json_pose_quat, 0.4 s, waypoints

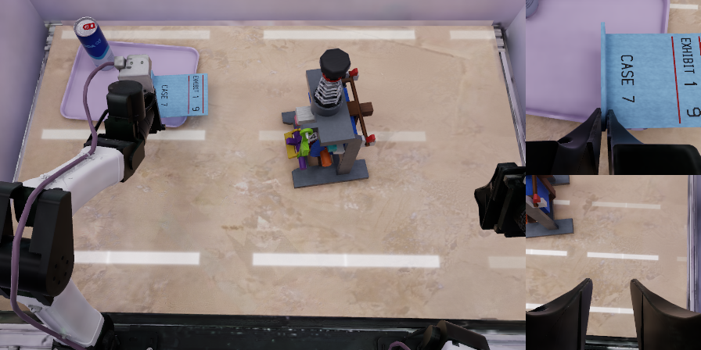R 228 -335 285, 82 5 -58, 7 -100 0, 39. L 487 260 70, 84 7 -53, 8 -100 -1, 4. Camera 1 -10 907, 37 3 -93, 2 -100 -2
{"right": {"position": [0.228, -0.335, 0.285], "rotation": [0.014, -0.887, -0.030, -0.460], "gripper": 0.039}, "left": {"position": [0.487, 0.260, 0.070], "rotation": [0.024, -0.875, -0.030, -0.483], "gripper": 0.004}}

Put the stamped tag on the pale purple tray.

{"right": {"gripper": 0.040}, "left": {"position": [0.561, 0.341, 0.091], "rotation": [0.028, -0.867, -0.052, -0.494], "gripper": 0.000}}
